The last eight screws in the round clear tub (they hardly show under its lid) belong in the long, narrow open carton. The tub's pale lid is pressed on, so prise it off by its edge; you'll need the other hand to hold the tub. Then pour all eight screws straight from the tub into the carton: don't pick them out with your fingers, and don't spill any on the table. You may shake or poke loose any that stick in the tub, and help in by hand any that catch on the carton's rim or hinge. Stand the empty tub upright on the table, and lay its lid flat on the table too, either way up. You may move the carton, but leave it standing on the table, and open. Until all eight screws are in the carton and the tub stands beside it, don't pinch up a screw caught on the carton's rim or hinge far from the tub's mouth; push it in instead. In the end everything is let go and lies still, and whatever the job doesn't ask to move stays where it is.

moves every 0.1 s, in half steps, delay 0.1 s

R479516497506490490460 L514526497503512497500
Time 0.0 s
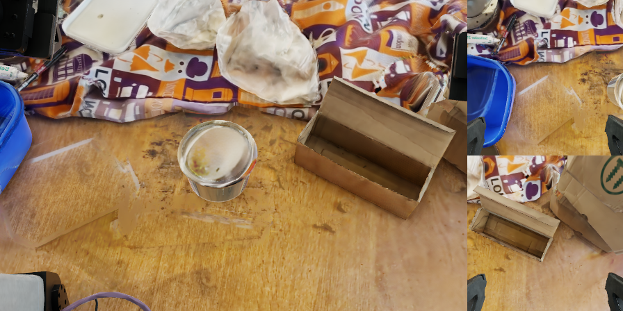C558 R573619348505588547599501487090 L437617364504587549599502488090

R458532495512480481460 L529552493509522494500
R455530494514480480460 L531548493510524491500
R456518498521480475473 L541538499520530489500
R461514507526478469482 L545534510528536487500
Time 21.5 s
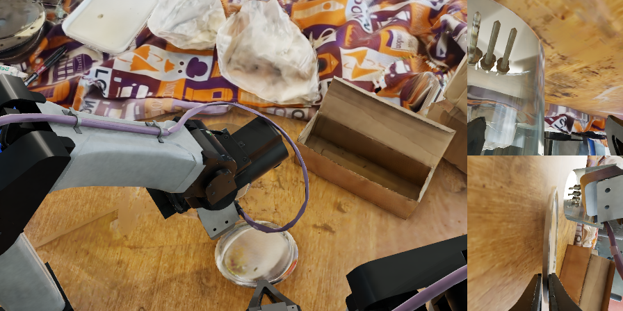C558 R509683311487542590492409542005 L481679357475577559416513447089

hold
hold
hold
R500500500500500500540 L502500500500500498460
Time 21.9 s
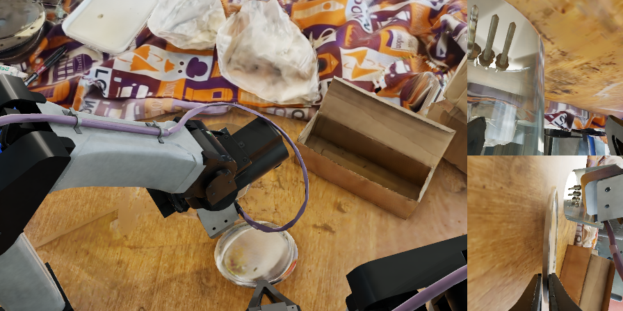C558 R509683311487542590492409542005 L480679357474576560416513448089

R500500500500500500540 L502500500500500498460
R500500500500500500537 L502500500500500498460
R500500500500500500513 L502500500500500498460
R500500500500500500507 L502500500500500498460
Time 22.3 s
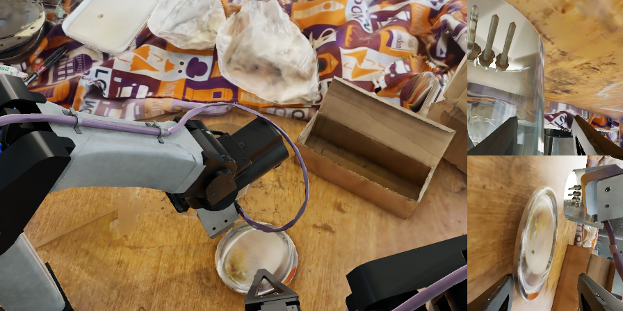C558 R509683311487542590492409542051 L480679357474576560416513448031

L502500500500500498479
L502500500500500498494
L500500500500500498494
L500500500500500498494
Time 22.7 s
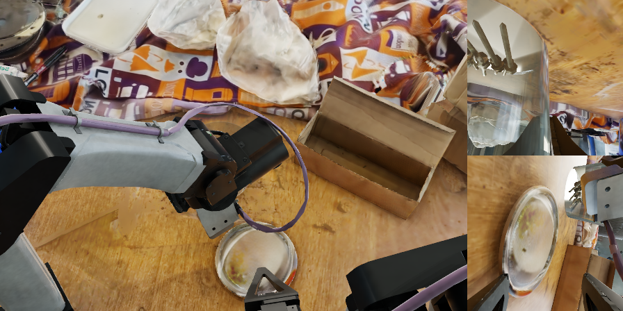C558 R509683311487542590492409542054 L480679357474576560416513448007

R503492487 L507472494495498497495
R504486474 L512444489493496496495
R507478470 L530422481485490487495
R514474472 L545414471481484480495
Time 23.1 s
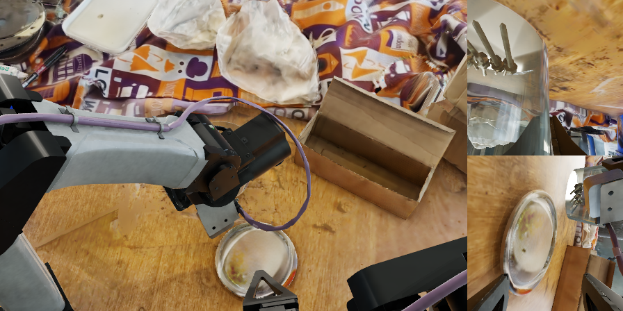C558 R507681309486543589493410542054 L481676356474578557416511447006

R523478484503504495500 L538432469479484480495
R526472490503504493500 L535448455471480480495
R524466490503504493500 L535460447465478481495
R519470494503504495500 L529472456472482484495
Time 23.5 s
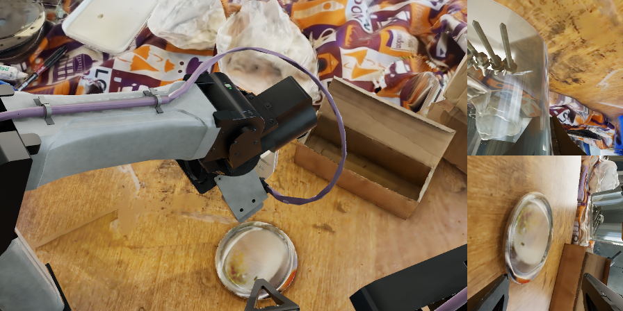C558 R508678306486543589494410542054 L490664354480585549421516441006

R513468495 L541480457469480483495
R516468496 L549484456463478482495
R514474497 L546486467470482484495
R512480497 L556484468470482478495
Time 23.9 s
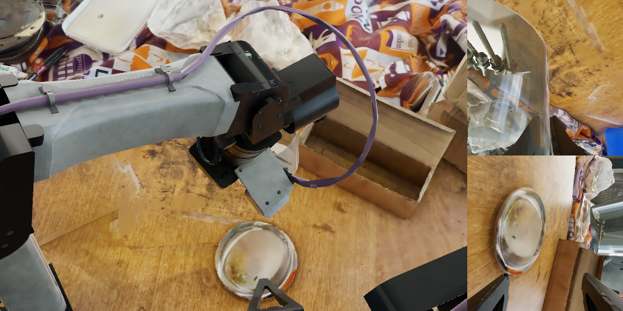C558 R509674304487542590494409542054 L497659349486592536428515433006

R512486499 L562486467468480477495
R510488500 L553490473473484480495
R506490499 L566490476472484476495
R506492499 L572492473467482475495
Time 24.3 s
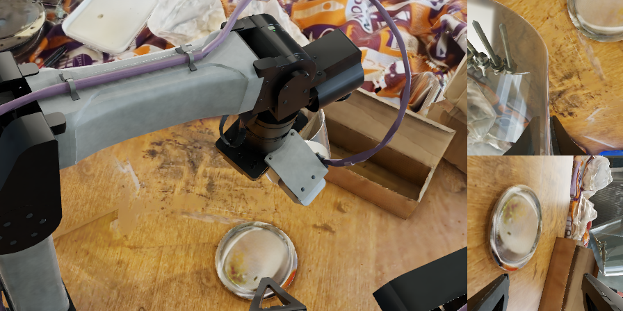C558 R509672304487542590494409542054 L506656347494597525435515426006

R506494499 L567492480472484478495
R506494499 L576494482471484474495
R506494499 L582496481468484470495
R504496499 L573494485473486473495
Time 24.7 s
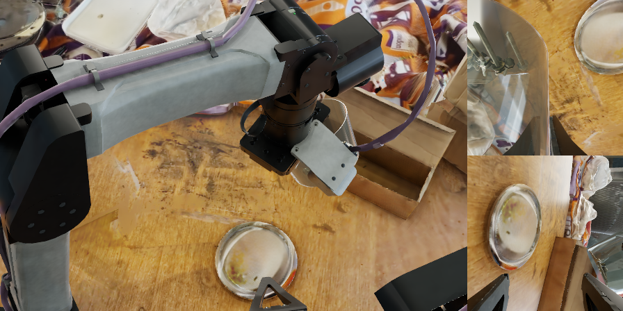C558 R510672304488542590493409541054 L516655345503599514441513420006

R502496500 L579498486470484470495
L584498489469484466495
L574498493475486471495
L577500494476488469495
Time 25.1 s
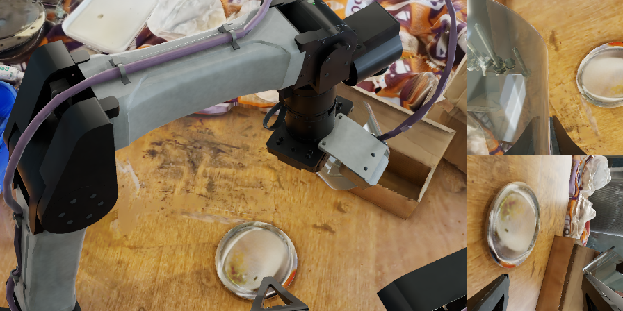C558 R510671304488542590493409541054 L526655343514599502447509415006

L571500498476488469495
L572500502476488467495
L561498504481490472495
L555498508483490473495
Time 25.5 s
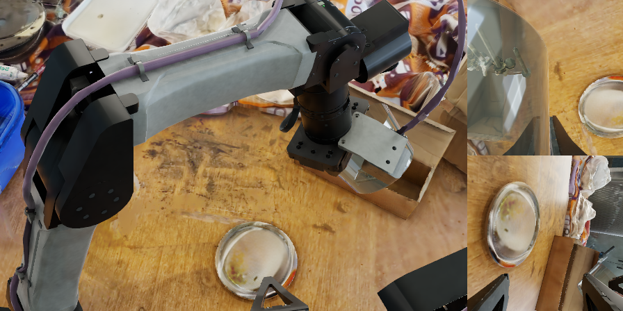C558 R510671304488542590493409541054 L534656341525597494452506412006

L551496507486492475495
L549500507486492476495
L543504508487494478495
L541506507485494481495
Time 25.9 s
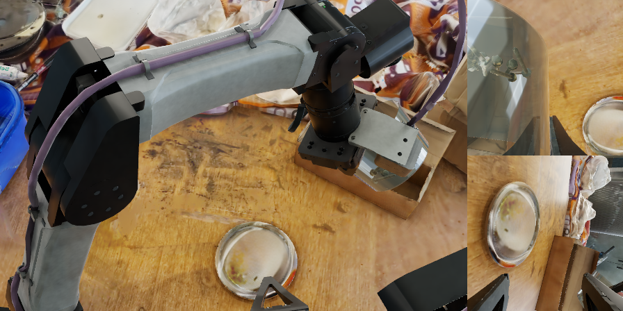C558 R510671304488542590493409541054 L539656341533594490456506411006

L537508508486494483495
L534510506486494483495
L532508505488496484495
L526506504491496486495
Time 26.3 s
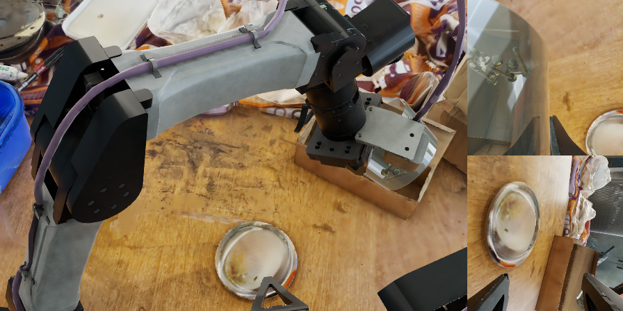C558 R510671304488542590493409541054 L542657342538592487458505410006

L520506506491498490495
L515508505492498492495
L514506505492498494495
L514506505494498493495
